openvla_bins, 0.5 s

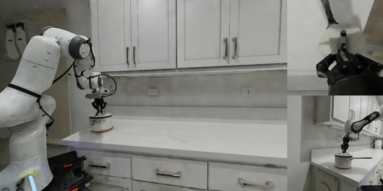R -387 145 1058, 2 98 19, -99 -1 16, 22. Camera 356, -2 -100 -5

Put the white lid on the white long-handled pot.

128 128 128 127 127 128 1
